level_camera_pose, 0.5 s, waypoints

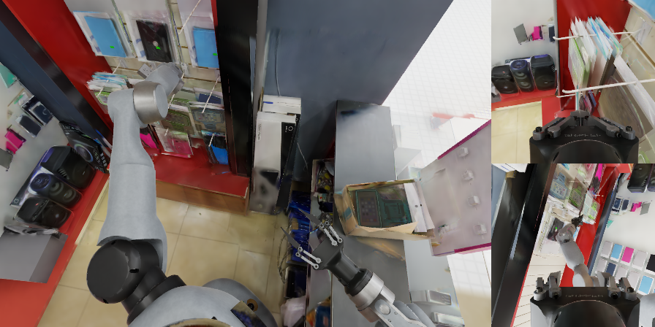R 114 578 183, -67 3 74, -70 29 -65, 60. L -471 812 811, -64 70 31, 38 -6 92, 2. Camera 858, 0 86 51, 100 0 0
R529644296433503574430529435060 L382703453436570531538494592002

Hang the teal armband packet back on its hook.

R529645296433503574430529435060 L383702452436570530538495592050
